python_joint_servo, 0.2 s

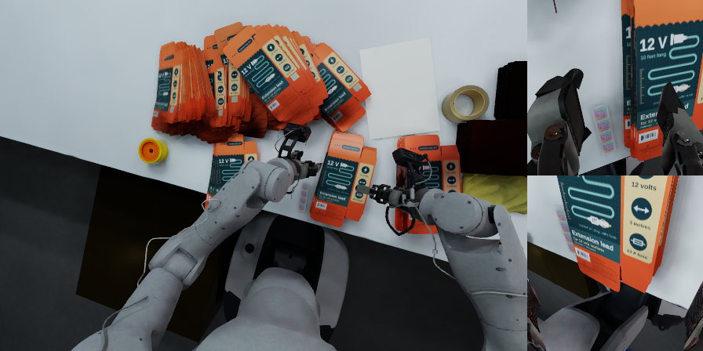R joints -57 -44 49 -97 -6 28 71, 362 -156 122, 0 50 -87, 0 -87 -50, 121. L joints 69 -79 -57 -97 53 31 -70, 399 38 105, 28 -36 -89, -4 -93 37, 56. Camera 378 41 859, -7 17 -98, 24 -96 -18
right.servo_j([-1.000, -0.770, 0.864, -1.699, -0.112, 0.487, 1.238])
right.gripper.move(0.121)
left.servo_j([1.211, -1.374, -1.003, -1.686, 0.919, 0.542, -1.219])
left.gripper.move(0.056)

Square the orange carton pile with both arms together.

right.servo_j([-0.960, -0.735, 0.889, -1.719, -0.094, 0.504, 1.290])
left.servo_j([1.246, -1.337, -0.983, -1.812, 0.989, 0.587, -1.186])
left.gripper.move(0.094)
